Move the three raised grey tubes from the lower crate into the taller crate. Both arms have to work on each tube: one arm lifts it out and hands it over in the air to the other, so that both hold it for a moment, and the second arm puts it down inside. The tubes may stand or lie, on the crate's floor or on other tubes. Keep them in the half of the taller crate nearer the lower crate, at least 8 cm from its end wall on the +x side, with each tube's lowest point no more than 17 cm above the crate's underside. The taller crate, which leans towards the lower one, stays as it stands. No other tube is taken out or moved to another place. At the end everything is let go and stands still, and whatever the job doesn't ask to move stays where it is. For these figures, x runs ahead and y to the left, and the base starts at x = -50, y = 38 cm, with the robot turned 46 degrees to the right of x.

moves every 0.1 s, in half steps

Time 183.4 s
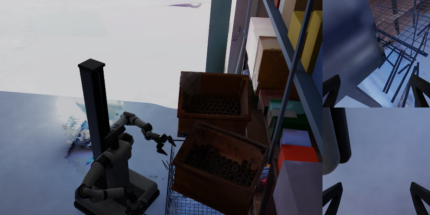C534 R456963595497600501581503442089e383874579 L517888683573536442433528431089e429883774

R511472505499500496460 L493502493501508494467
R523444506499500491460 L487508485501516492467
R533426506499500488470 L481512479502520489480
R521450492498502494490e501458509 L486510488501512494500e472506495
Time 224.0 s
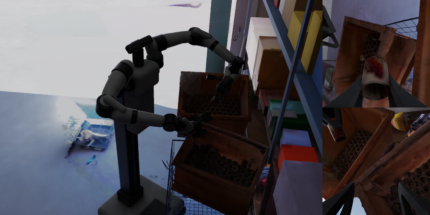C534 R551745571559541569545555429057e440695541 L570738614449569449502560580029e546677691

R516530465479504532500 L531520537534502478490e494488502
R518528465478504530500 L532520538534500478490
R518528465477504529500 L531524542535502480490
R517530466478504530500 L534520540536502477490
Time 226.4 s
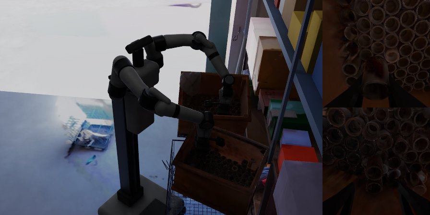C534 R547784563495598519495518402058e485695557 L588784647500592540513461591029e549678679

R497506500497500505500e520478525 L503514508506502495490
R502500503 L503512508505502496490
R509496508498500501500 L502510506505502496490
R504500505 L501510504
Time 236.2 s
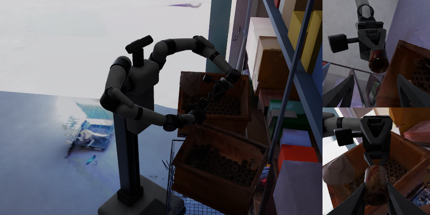C534 R553729592555501584575543450027e445688544 L560726602438514423475590536054e552691696

L503498498
L503496498
L503496498
L503496498
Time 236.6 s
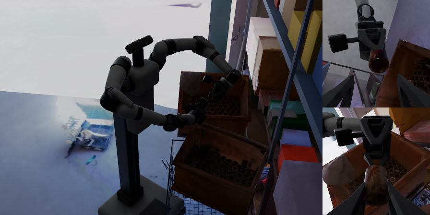C534 R553729592554501584575543450027e445688544 L560726601438514423475590535054e552691696

L504498499
L503498500
hold
L489504486
L477508474
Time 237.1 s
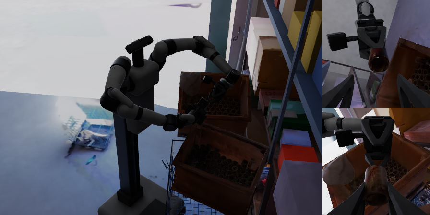C534 R553729592555501584575543450027e445688544 L560727600439514422476590535054e552692696

L473506475
L478506479
L480506480
L478504482
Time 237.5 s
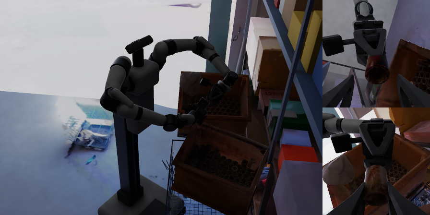C534 R553729592555501584575543450027e445688544 L556728596439514422476591535054e552692696

L482502486
L485504487
L485504487
L485504487
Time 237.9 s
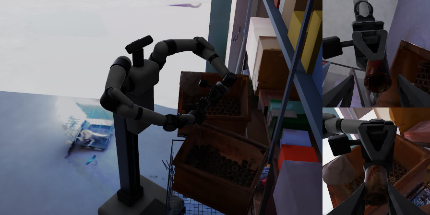C534 R553729592555501584575543450027e445688544 L554728593439514422476591535054e553693695

L483504488
L488502491
L490500497501502502464
L494500499501502502464
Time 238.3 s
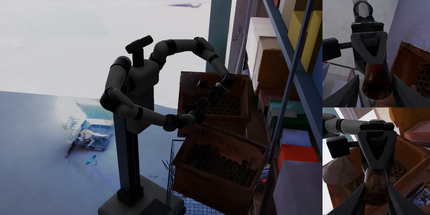C534 R553729592555501584576543450027e445688544 L553729592439514422476591535034e553693695

L494500499501502502478
L496498498501500502492
L496496498501500502492
L496498498501500502492
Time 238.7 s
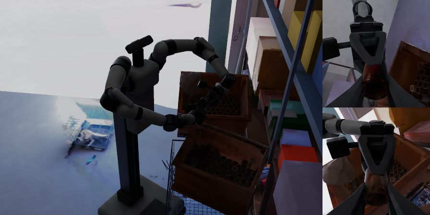C534 R553729592555502584575543450027e445688544 L553729592439514422475590535027e553693695

L496498498
L496498498
hold
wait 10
R500498500500500500532
